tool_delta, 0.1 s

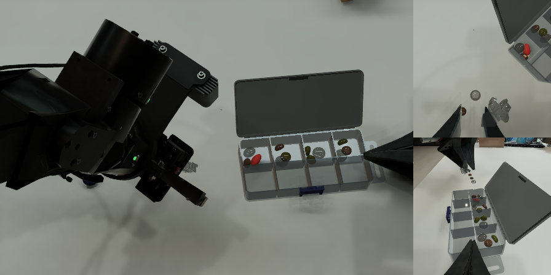R 180 665 351, -97 22 8, 8 0 100, 0. L -44 654 343, 29 89 35, 77 0 -64, 23. Camera 695, 0 87 49, 100 0 0

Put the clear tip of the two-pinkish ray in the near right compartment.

R487496500501493501500 L500500500500500500501
